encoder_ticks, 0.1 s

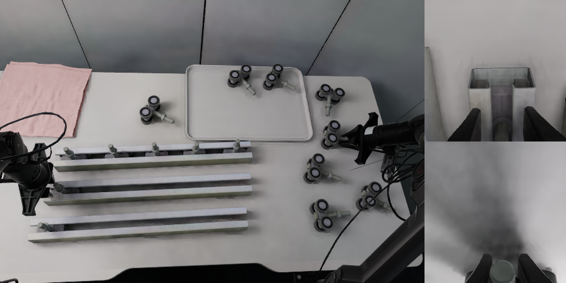R joints -35 133 -90 34 59 61, 411 -461 18, 26 42 -87, -89 45 -5, 17. L joints 9 97 -48 -1 47 -83, 260 347 69, -3 0 -100, 100 3 -3, 30. Camera 28 22 843, 42 -9 -90, -3 -100 9
1653,3559,1026,2437,2715,2744,17,2149,3154,1504,2040,2584,1107,30

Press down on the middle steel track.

1660,3539,1019,2427,2729,2757,0,2149,3163,1512,2039,2569,1108,30
